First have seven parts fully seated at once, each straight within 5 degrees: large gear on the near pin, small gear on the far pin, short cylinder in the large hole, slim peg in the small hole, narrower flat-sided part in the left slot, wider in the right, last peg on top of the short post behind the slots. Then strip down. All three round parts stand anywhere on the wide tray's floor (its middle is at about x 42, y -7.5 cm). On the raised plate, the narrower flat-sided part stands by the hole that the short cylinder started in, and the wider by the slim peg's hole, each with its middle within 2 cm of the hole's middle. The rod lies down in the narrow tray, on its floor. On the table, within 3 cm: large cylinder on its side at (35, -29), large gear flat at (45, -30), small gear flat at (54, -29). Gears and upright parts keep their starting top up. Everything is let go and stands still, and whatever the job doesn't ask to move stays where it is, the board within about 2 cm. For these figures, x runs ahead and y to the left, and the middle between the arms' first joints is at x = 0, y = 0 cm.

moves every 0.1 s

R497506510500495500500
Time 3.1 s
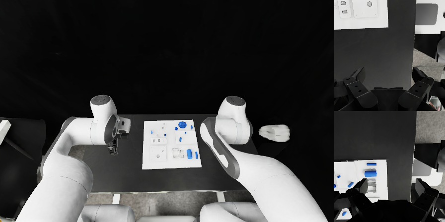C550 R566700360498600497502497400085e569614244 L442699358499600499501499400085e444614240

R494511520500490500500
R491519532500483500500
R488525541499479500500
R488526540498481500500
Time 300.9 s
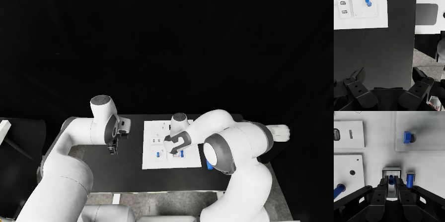C550 R521761390500600499600500505011e558617317 L442699358499600499501499400085e444614240

R501514503
R501513503
R501511503
R500510503503501500490
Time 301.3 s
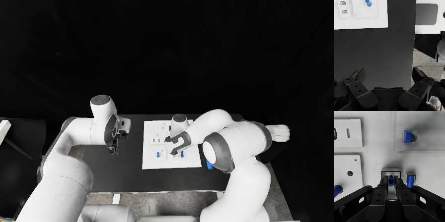C550 R522763389500600499600500505011e558618318 L442699358499600499501499400085e444614240

R500508503503501500490
R500508503503501500490
R500507502
R501507502
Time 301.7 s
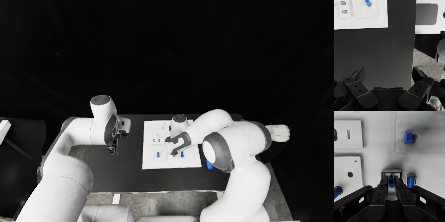C550 R521764390500600500600500505011e558618318 L442699358499600499501499400085e444614240

R501507501
R501505500
R500502500
hold
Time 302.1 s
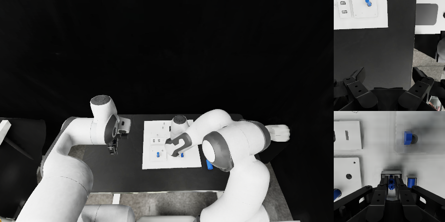C550 R522765390500600502600500504011e558618319 L442699358499600499501499400085e444614240

hold
R500501500500500499514
R500501500500500499513
R500501500500500500513
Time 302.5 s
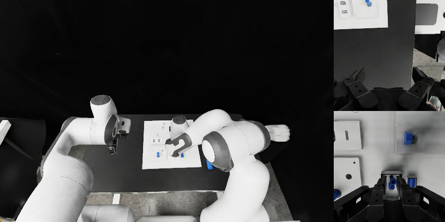C550 R522765390500600502600499504022e558619319 L442699358499600499501499400085e444614240

R500501500500500500505
R501497501
R500495502
R500495502
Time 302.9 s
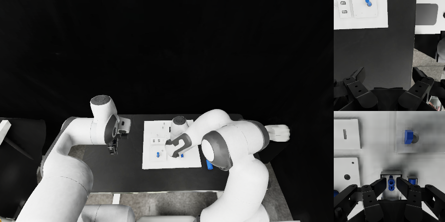C550 R522766390500600502600500504025e557619320 L442699358499600499501499400085e444614240

R500495501
R501497501
R501497501
R501497501
R501493500
R501488500
R501484499
R501479499
R501472499
R501465499
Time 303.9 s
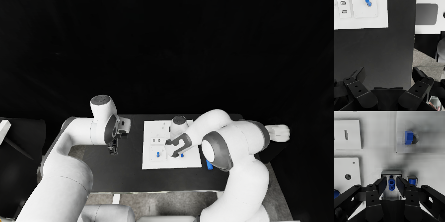C550 R521765390501600502600499504024e558618319 L442699358499600499501499400085e444614240

R500455498
R499447499
R486449495500499500519
R473454491500499500519
